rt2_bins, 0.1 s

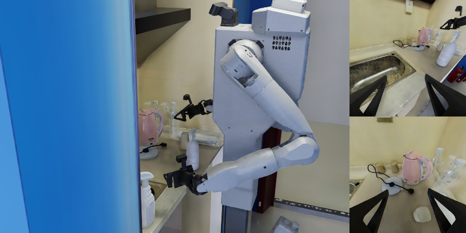R 440 -256 236, 92 -3 -38, -3 -100 -1, 89. L 254 285 159, 80 -57 -19, -58 -81 2, 87. Camera -316 1677 984, 35 -87 -34, -93 -38 0

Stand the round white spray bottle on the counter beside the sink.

0 128 128 128 128 128 128 2 129 114 126 128 128 117 5
